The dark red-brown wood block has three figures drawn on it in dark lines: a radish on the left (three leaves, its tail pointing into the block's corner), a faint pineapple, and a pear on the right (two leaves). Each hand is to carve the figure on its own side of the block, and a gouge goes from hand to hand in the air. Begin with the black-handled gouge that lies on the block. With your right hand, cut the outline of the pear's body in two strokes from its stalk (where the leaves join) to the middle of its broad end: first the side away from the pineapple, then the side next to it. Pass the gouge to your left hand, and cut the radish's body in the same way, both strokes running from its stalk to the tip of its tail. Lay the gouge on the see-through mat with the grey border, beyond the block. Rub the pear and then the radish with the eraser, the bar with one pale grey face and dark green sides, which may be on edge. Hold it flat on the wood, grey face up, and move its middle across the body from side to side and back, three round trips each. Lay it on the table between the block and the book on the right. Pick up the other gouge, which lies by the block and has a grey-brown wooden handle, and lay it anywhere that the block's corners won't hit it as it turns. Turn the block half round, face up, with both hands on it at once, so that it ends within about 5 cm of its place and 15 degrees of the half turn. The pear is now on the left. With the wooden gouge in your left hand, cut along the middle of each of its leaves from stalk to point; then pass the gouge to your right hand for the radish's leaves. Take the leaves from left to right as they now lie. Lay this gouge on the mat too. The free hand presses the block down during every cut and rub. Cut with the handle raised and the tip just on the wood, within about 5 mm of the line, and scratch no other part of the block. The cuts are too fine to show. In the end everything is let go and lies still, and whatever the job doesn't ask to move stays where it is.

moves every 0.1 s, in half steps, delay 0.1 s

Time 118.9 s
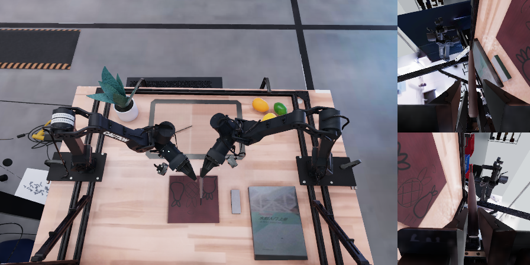C564 R502712310441528424495405469012 L496712308570524433497595531028

R526520515487536465490 L468522513455464533500
R532522516485546457490 L475530503447458538493
R535522515484550451490 L476528501447458538495
R537520512484552451490 L475530503447456538494
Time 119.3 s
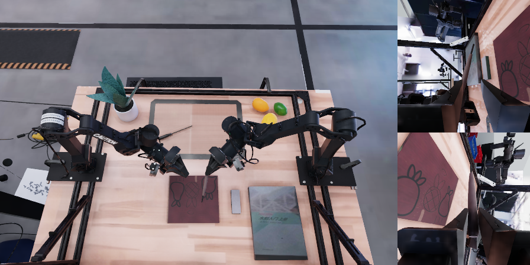C564 R507716312431538438465408483012 L489716311580524445471596499022

R537520509484550451490 L473530504446456536500
R536514507482550450490 L473530504446456536494
R534512505483552449490 L475530503447458538495
R532508502483552449490 L475532503446458539494
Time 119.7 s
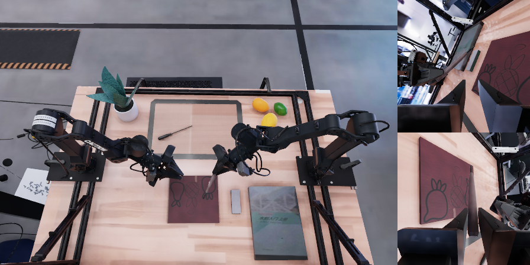C564 R514719314429557458434426511012 L485721312588529463455577455015

R528502501484552451490 L475532503447458538500
R526500500484550451490 L472532503447456538500
R525500497482550450490 L472532503447456538500
R519496496484552451490 L472532503446458539500
